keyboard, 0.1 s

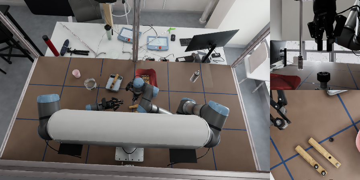R 41 1315 530, 0 100 -1, 52 1 85, 34. L -103 1388 514, 98 1 21, 21 0 -98, 21. Camera 1609, 1 91 42, 100 -2 0

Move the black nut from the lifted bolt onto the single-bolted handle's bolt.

R> a19 f1 s9 e9 x1 L> x21
